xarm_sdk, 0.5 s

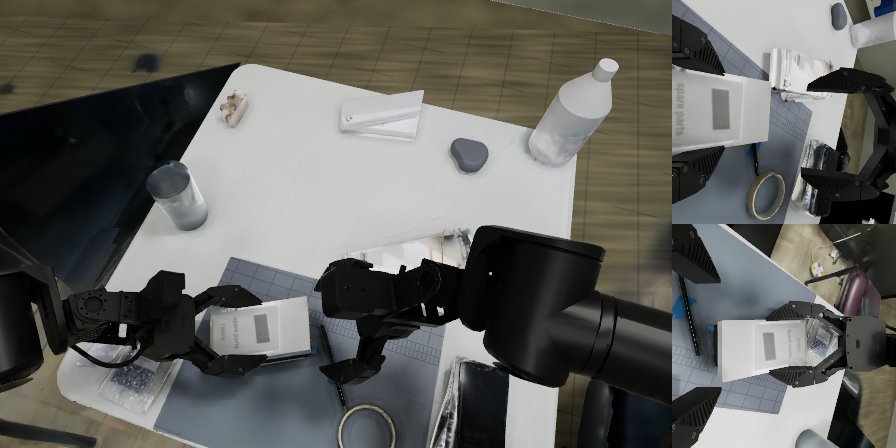R 316 84 114, -21 56 -80, 92 38 3, 108. L 298 173 72, 34 -70 -63, -90 -44 0, 78. Camera 172 10 759, 44 14 -89, 30 -95 0
right.set_servo_cartesian([316.2, 83.5, 114.1, 178.0, -36.9, 113.5])
right.set_gripper_position(850)
left.set_servo_cartesian([298.1, 172.9, 71.8, 179.9, -50.8, -63.8])
left.set_gripper_position(612)

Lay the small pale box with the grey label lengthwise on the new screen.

right.set_servo_cartesian([316.0, 83.7, 114.3, 178.0, -37.0, 113.5])
left.set_servo_cartesian([296.5, 172.0, 61.1, 179.5, -50.8, -63.6])
left.set_gripper_position(554)
